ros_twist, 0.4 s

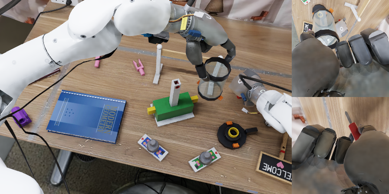R 608 -164 42, 33 -36 -87, -86 -50 -11, 14, tips -39 -153 232, -38 -173 231, -11 -138 135, 9 -142 131, 21 -151 119. L 466 -12 352, -12 -13 -98, 86 -50 -4, 61, tips -61 138 231, -63 214 230, -18 148 133, 0 151 127, 13 162 117. Camera 28 57 903, 51 11 -86, 20 -98 0

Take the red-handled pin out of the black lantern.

right_twist: {linear: {x: -0.001, y: 0.001, z: -0.032}, angular: {x: -0.02, y: 0.00, z: 0.00}}
right_gripper: {position: 0.000}
right_thumb: {thumb_x: 0.000, thumb_y: 0.000, thumb_z: 0.000}
right_index: {index_x: 0.000, index_y: 0.000, index_z: 0.000}
right_middle: {middle_x: 0.000, middle_y: 0.000, middle_z: 0.000}
right_ring: {ring_x: 0.000, ring_y: 0.000, ring_z: 0.000}
right_little: {little_x: 0.000, little_y: 0.000, little_z: 0.000}
left_twist: {linear: {x: 0.000, y: 0.000, z: 0.000}, angular: {x: 0.00, y: 0.00, z: 0.00}}
left_gripper: {position: 0.018}
left_thumb: {thumb_x: 0.000, thumb_y: 0.000, thumb_z: 0.000}
left_index: {index_x: 0.000, index_y: 0.000, index_z: 0.000}
left_middle: {middle_x: 0.000, middle_y: 0.000, middle_z: 0.000}
left_ring: {ring_x: 0.000, ring_y: 0.000, ring_z: 0.000}
left_little: {little_x: 0.000, little_y: 0.000, little_z: 0.000}
